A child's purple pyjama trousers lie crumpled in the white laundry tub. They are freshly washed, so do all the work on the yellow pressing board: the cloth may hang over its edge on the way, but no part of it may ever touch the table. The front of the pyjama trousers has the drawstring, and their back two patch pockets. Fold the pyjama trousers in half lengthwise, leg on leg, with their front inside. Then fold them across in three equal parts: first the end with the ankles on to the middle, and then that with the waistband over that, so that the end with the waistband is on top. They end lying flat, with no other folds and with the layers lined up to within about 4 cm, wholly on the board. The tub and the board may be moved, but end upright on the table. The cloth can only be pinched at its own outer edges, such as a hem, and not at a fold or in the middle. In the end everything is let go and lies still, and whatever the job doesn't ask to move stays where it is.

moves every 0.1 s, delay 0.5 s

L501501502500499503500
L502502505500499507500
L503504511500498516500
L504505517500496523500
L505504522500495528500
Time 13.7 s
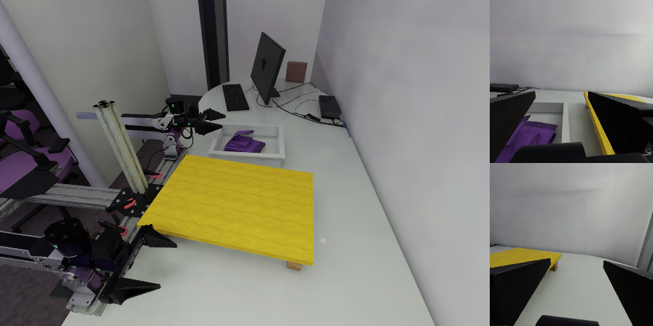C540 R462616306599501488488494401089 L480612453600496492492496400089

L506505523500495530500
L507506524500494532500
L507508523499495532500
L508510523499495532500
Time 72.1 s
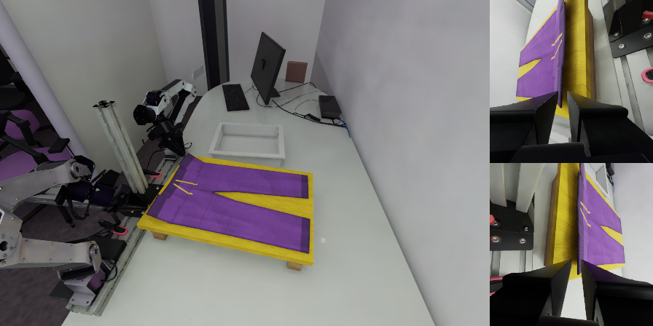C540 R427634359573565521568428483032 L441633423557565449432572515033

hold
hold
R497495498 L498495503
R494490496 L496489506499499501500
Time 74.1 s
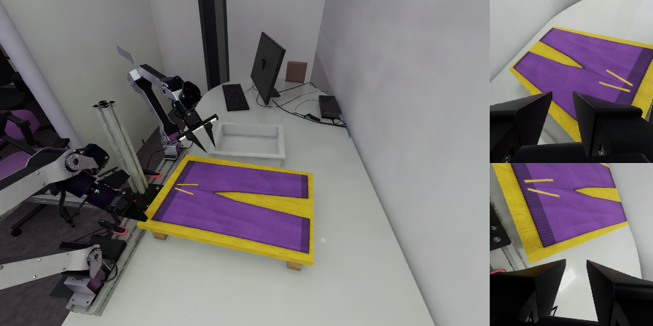C540 R435627341561579494563447444035 L475619407551574455417527451035

R513504505506525506500 L536507442489486511500
R512504508506526506500 L533509440489487510500
R512504509505526507500 L534510440489486509500
R512503509505525507500 L533510438489486509500
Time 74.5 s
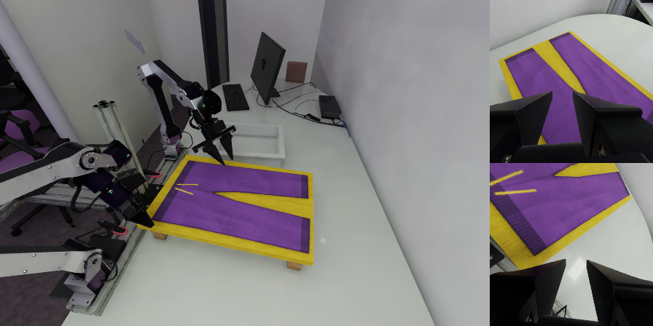C540 R439629339550585484550457425035 L491619390547576456430503429035

R512503509505525507500 L533510438489486509500
R512504509505526506500 L533511440489486509500
R512504509505526506500 L532512441489486509500
R511508511504521506500 L528517449491488508500
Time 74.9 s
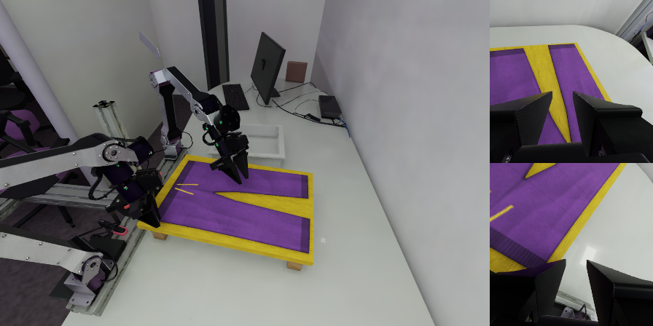C540 R443630342535591478525468408035 L504622369545577454448480417035

R511512513503517505500 L523522457492491506500
R507514512502510503500 L514522475496495503500
R505513510501505501500 L508519488498498501500
R502507506 L504508495
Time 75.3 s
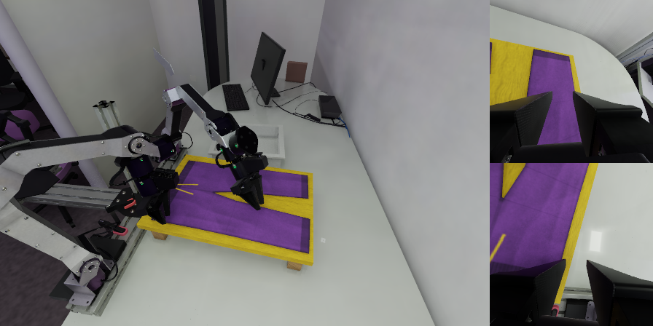C540 R447632346518595476494477403035 L516626347545575451471460413035

R501503502 L503498497
L502495498
L502495498
L502494498
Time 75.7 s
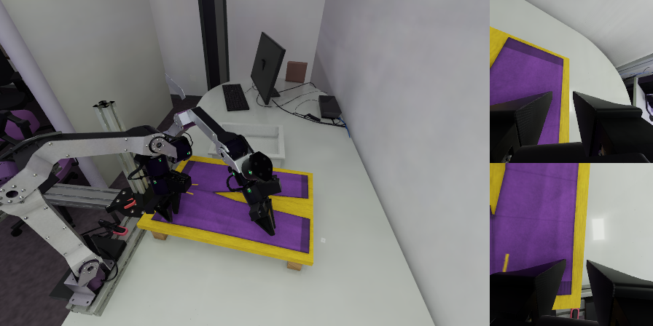C540 R449636350510597477480479404035 L521635336543576451482454413035

L502494498
L501496498
L501497499
L501498500
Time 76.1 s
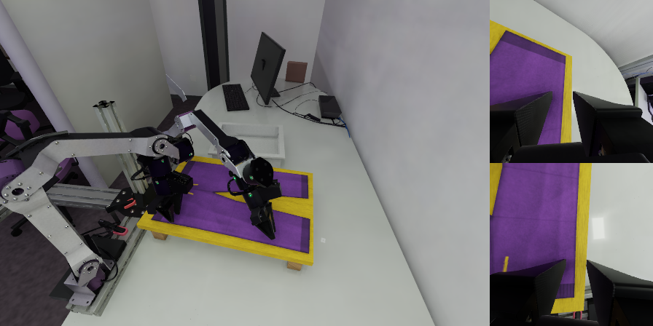C540 R450637350509597476480479404035 L521636336544575451482454413035

hold
hold
hold
hold
R500502500 L499502498
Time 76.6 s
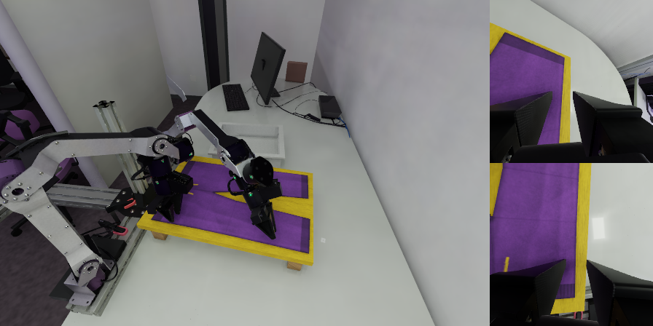C540 R450637350509597477479479404035 L522635335544575450482453413035

R500505500 L499504496500501500500
R500506499 L499506496
R498507497 L498508496
R498508497 L498511496
R498507497 L498509497501501500500
R498508498 L498511498
R498509498 L499511499
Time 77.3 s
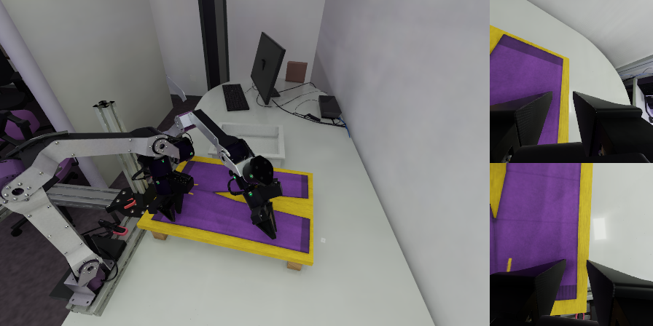C540 R450637351510597478479481404035 L522634335545574450481452414035

R498509497 L498511500
R498509497 L498513501
R498509498 L498514501
R498509498 L498513501
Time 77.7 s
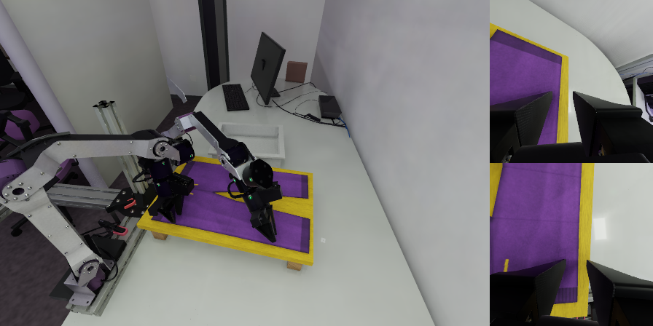C540 R450639351510597478479481404035 L522636333545573449481452414035

R498509497 L498513501
R500500500500500500500 L500500500500500500500
R500500500 L500500500
R500500500
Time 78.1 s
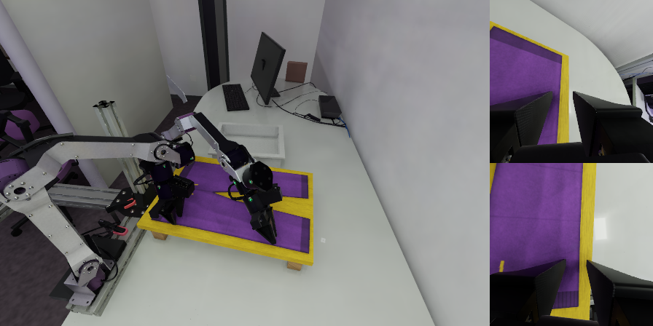C540 R450642351510597478479481404035 L522638333545573449481452415035

L499503500
R496503496498500502465 L498510502502501501465
R494505494497499503465 L496516502503501502465
R494506494497499503479 L496516503503501502479
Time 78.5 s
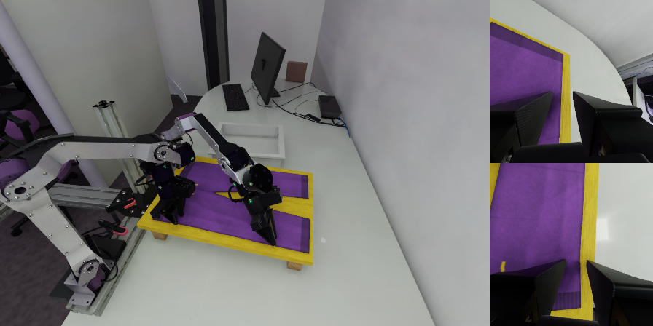C540 R451642352512597479478482404035 L522639333545572448480451415035

R495505495498499502489 L496515502502501502492
R496504495499500501489 L497510502501500501492
R496504495499500501489 L497509502502500501492
R496499496 L497504502
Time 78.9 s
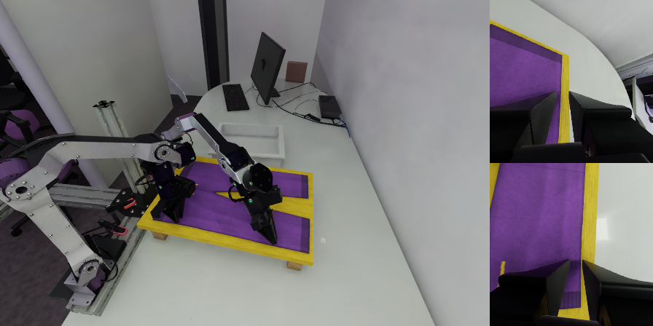C540 R451642352511597479479481404012 L522640333545573448480452415009

R496494496 L497499501
R497487499 L498493503
R499481503 L499486504
R501486503 L500488503
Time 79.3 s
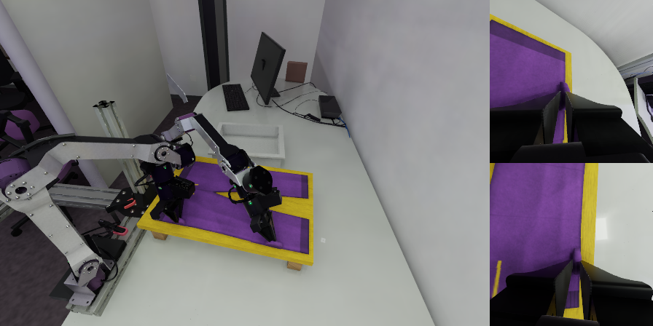C540 R450642351511597479479481404012 L522641333545573448480452415009

R501494502 L500493502
hold
L500502501
L500502501
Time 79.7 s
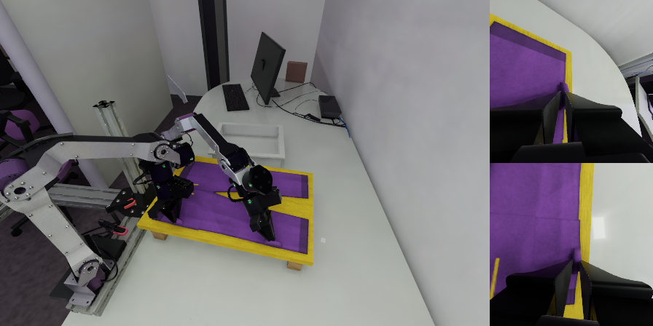C540 R450639350509597476479479405012 L521639334544575450481453414009

L499502501
L499501501
hold
hold
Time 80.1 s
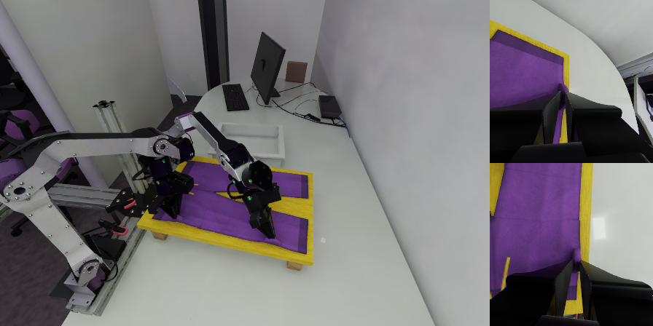C540 R450637351510597477479480404012 L521637334544574449481453414009

R500496502 L501497503500500501492
R500492504 L501492505
R503482511502500500490 L504480511497499500492
R504476516503500499490 L507468515495498500492
R507473523504500498490 L509464524495498500492
R507474528505500499490 L510466529495498500492
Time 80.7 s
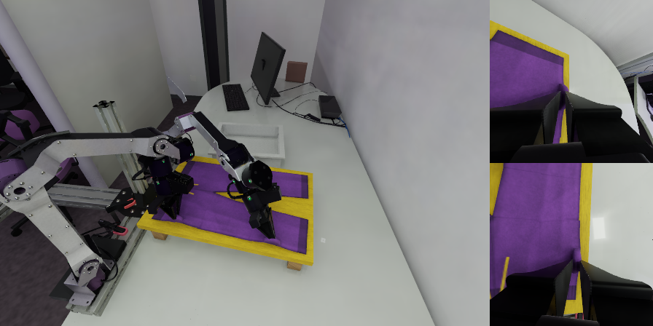C540 R450637351509597477479479405012 L521638334544575450480454414009

R509475532505500499490 L510471534495499501492
R510476534505500498490 L510474535495500501492
R509474534507500498490 L510474533495499500492
R508472532508500498490 L510474530495499500492
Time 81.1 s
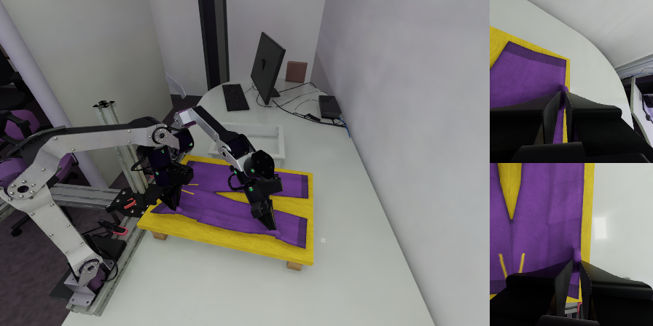C540 R450629356510597480479482404012 L523629339543573447482450415009

R509472531508500498490 L509475528495500499492
R509473533509500497490 L510477529495499500492
R510480536509500497490 L509482531495499501492
R510485539509500498490 L510485531495499500492
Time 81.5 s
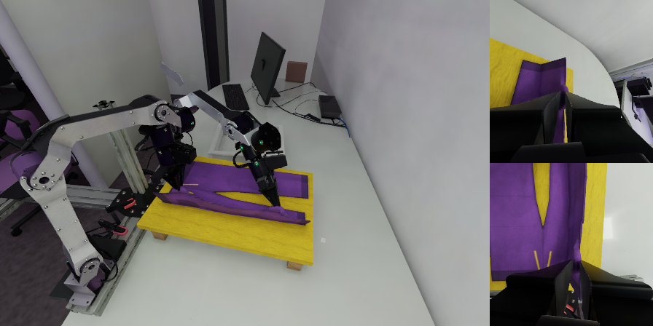C540 R453619368511599487479490403012 L526620352542572444484445418009

R510493538507500499490 L510494535494499500492
R509499536506500499490 L511499537494499501492
R508506533504500499490 L511506540494499501492
R508510531 L511510539494499501492
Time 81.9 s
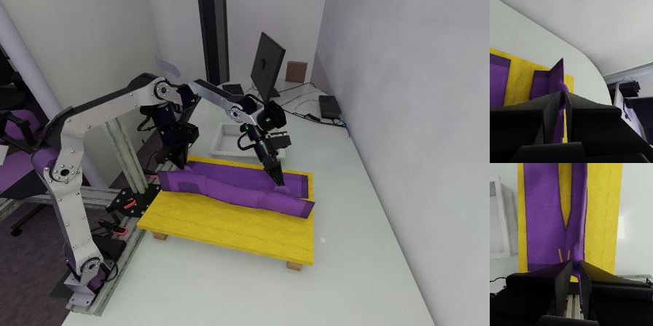C540 R456608380514599499479502402012 L529612363541568439484440422009

R508514530 L510517538494499501492
R507517528 L510521536494499501492
R506520525 L510525535494499501493
R506521522 L509526534495499502493
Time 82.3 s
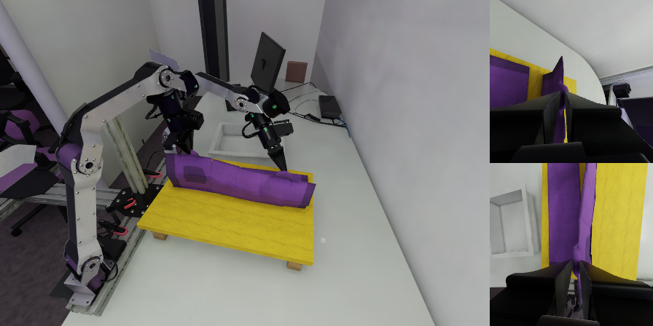C540 R459606393516598508479511403012 L533611377540563434485434427009

R506522520 L509528533495499502493
R505523519498500500490 L509529531494499501493
R504524516 L508533529495499502493
R504525515498501500490 L506533528496500502493
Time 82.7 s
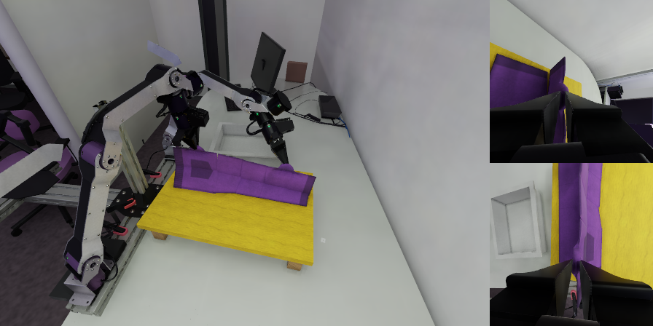C540 R461611404515598509479512403012 L537618390540558429486427433009

R504519510 L504524519
R503515506498500500490 L504517513498499501493
R502507503 L502508505
R502503501 L501503502
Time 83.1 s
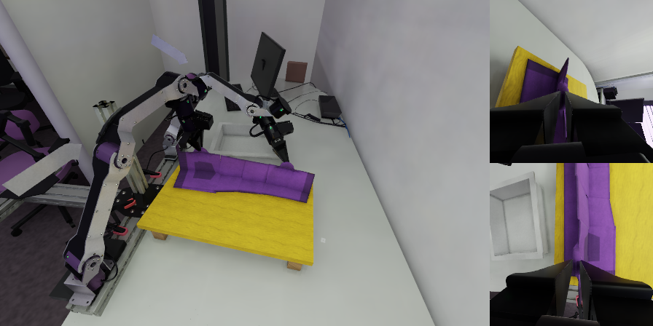C540 R462619411515599508480510403012 L540628402539553425487422439008

R501503500
R501503500
R501503500
R501503500
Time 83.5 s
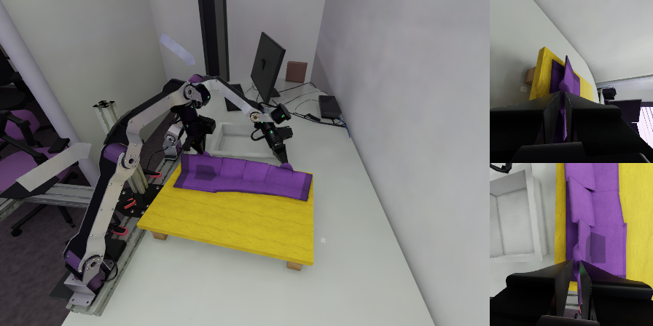C540 R463624413515599506479509403012 L541635408538552423488420441008

R501503500
R501502500
hold
hold
hold
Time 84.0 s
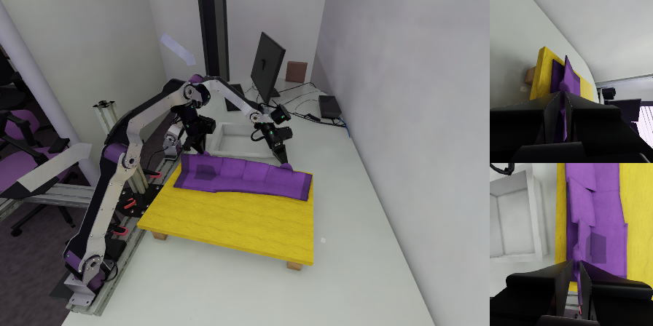C540 R463624414515599506479509403012 L541635408539551423488420441008

hold
R500501500500500500534 L500500500500500500539
R500501500500500500534 L500499500500500500539
R500500500500500500526 L500500500500500500529
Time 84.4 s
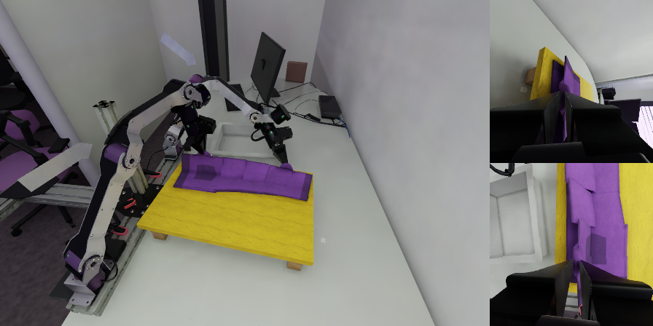C540 R463624414516599506479509403012 L541635408539551423488420441008

R499499499500500500507 L500500499500500500509
hold
hold
hold
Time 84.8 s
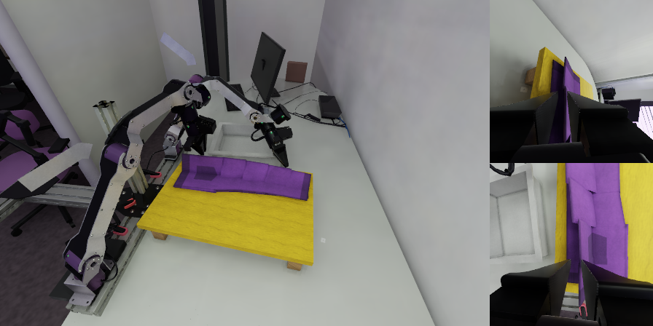C540 R463625414515599506479509403038 L541635408539551423488420441037

hold
hold
R500497499500498499500 L498495503
R500496498501497497500 L497490506
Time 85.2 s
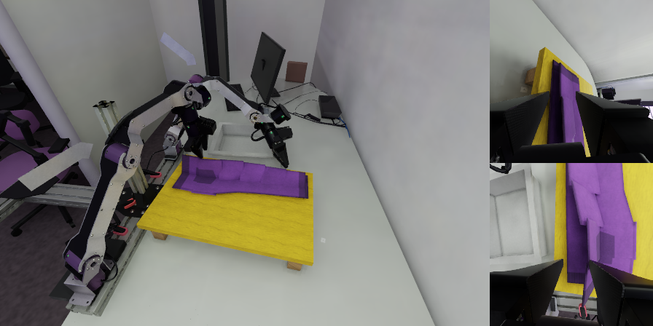C540 R463625414515599505479508403044 L541635408539551423488420441045

R500492492502493494500 L495481511501501499500
R499488486502489492500 L494475514501502497500
R499487479502489491500 L500475507502505493500
R501488475503489490500 L504480499504508489500
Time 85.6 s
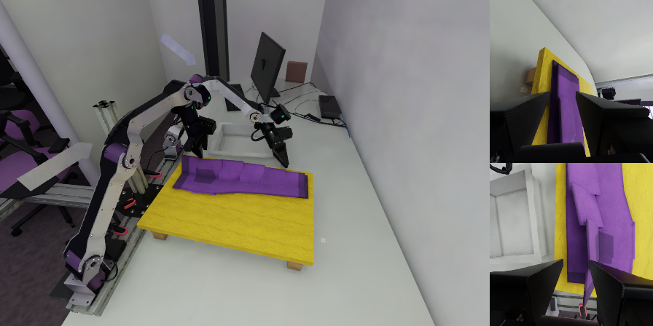C540 R463625413515599506479509403044 L541635408539551423488420441045

R502490471503490491500 L508487492505511488500
R504491468503491491500 L509494488505512488500
R505492467502491491500 L510497486505512488500
R504492468502491492500 L509497486505512488500
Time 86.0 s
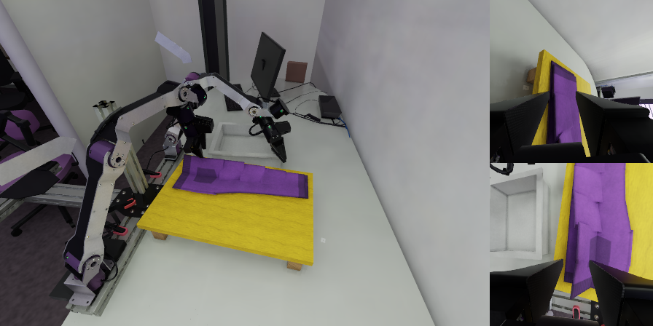C540 R463622410523597512493514401044 L540628412539551423482422440045

R504492469503491492500 L510496486505512487500
R505492470503491491500 L510496486505512487500
R503493469503490491500 L510497486505512488500
R502493469503490492500 L510498486505512488500
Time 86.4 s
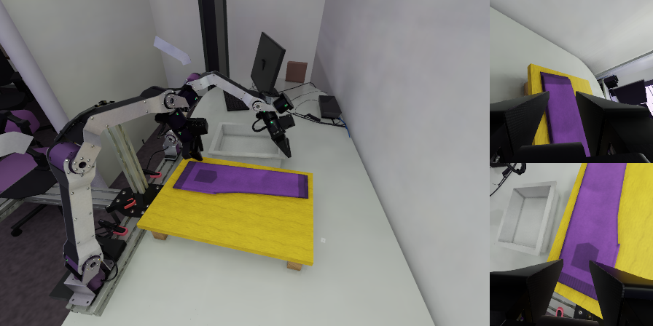C540 R464618401532592520511517402044 L543624409536550421459433439045

R501495467504490491500 L510502486505512488500
R500497466504489490500 L509505486505511488500
R497501462504488489500 L508510487504511489500
R495503461504487489500 L508512488504511489500
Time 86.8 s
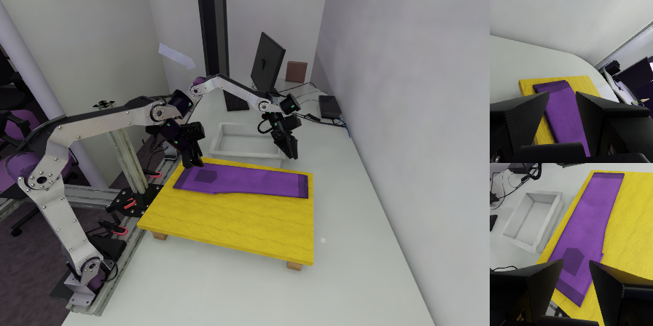C540 R466616390540587528528518406044 L546623404532550420437448443045

R494503460505487489500 L509514488505511489500
R495503460505488488500 L508514487505510489500
R496503460504489488500 L508513487505510489500
R496504461504488488500 L508513488505511489500
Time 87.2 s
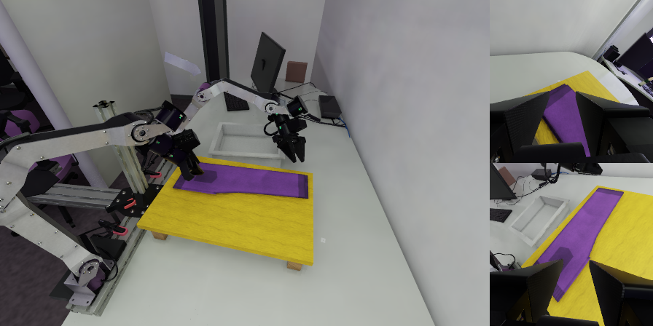C540 R467615378545580540547517413044 L550624399528550418420465451045

R496503461504488488500 L509513488505511489500
R497504460504489489500 L509514488505510489500
R498504462504490490500 L509513488505509490500
R498505464504491492500 L508512489504509491500
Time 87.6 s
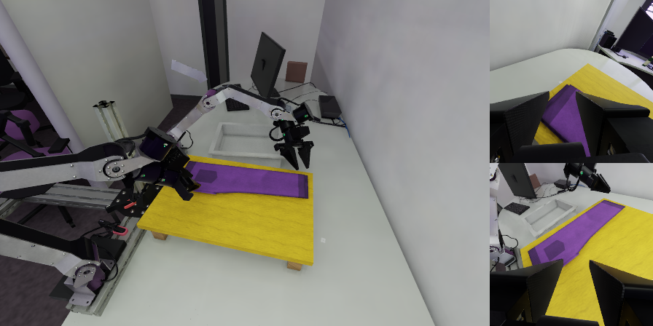C540 R465616364546570555567513427044 L553629395525552418409483462045

R499504474503495495500 L506509492503507493500
R500504482502499498500 L504507495502504496500
R500503492 L501503497
R501503496 L500501498
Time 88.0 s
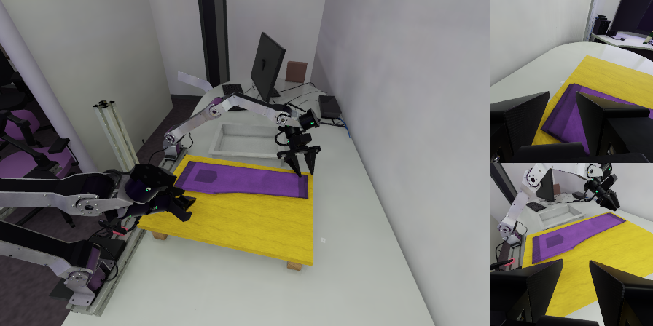C540 R463616351544558568582503443044 L556633391521554418403501475045

R500502499
hold
hold
hold
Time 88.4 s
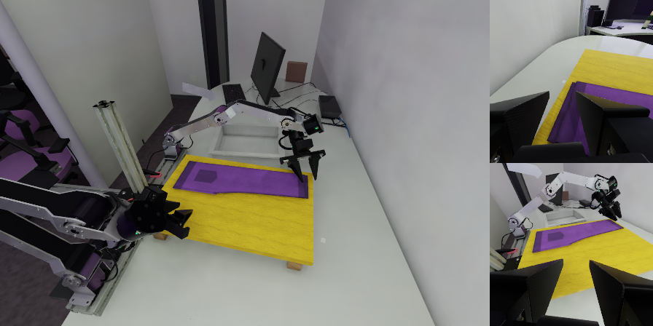C540 R463617344544553572586500448044 L558636389520554419402508482045

L497505500500500500508
L495510501500500500508
L496512501
L497509500
L499506500
